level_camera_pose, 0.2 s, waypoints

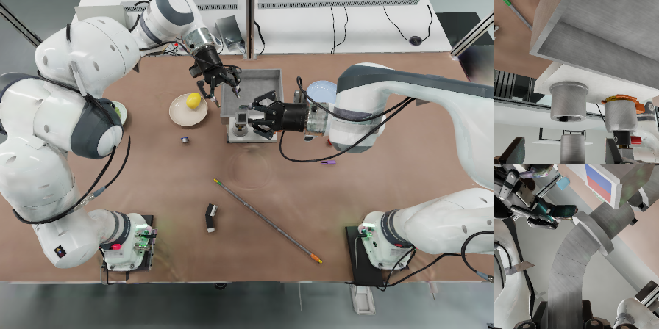R -14 509 345, -97 14 18, -1 77 -64, 31. L -67 592 455, 44 53 -73, 86 1 52, 70. Camera 937, -1 94 35, 100 1 0
R497627336403514518499577436031 L483648364544553427586501552070

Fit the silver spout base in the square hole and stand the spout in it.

R495630338403517518502576436000 L482647365542552426586504551070
